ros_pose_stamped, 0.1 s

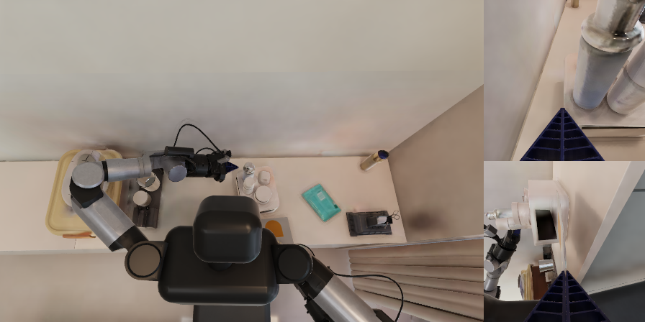R 6 -240 65, 85 47 -24, -21 -12 -97, 3. L 360 -38 143, 18 -83 -53, -98 -21 0, 0. Camera 3 -49 1171, 35 -1 -94, 1 -100 1
right_pose: {position: {x: 0.0060, y: -0.2404, z: 0.0651}, orientation: {x: -0.679, y: 0.401, z: -0.314, w: 0.529}}
right_gripper: {position: 0.0027}
left_pose: {position: {x: 0.3601, y: -0.0379, z: 0.1434}, orientation: {x: 0.680, y: -0.551, z: 0.377, w: 0.304}}
left_gripper: {position: 0.0000}

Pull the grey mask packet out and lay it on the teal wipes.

right_pose: {position: {x: 0.0070, y: -0.2455, z: 0.0659}, orientation: {x: -0.676, y: 0.406, z: -0.319, w: 0.527}}
right_gripper: {position: 0.0000}
left_pose: {position: {x: 0.3601, y: -0.0380, z: 0.1440}, orientation: {x: 0.680, y: -0.550, z: 0.377, w: 0.304}}
